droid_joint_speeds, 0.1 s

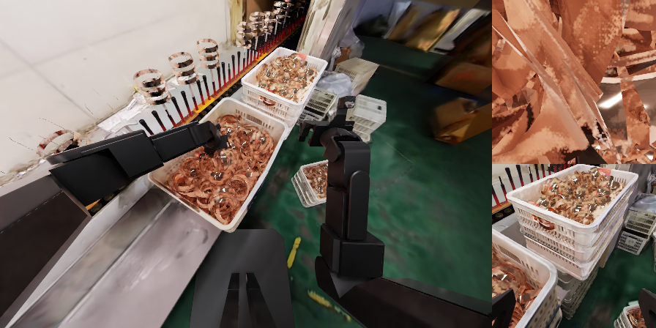R joints -3 5 -2 -120 -5 0 54, 556 -226 412, 94 1 -35, 1 -100 1, 99. L joints 47 -25 -73 73 92 35 -54, 579 97 186, 2 -36 -93, 0 -93 36, 5. Torso joints 13. Base. Camera 219 23 730, 49 -4 -87, -1 -100 4

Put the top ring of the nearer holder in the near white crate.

[0.00, 0.00, 0.00, 0.00, 0.00, 0.00, 0.00, 0.01, 0.00, 0.00, 0.00, 0.00, 0.00, 0.00, 0.00, 0.76, 0.000, 0.000, 0.000, 0.00]
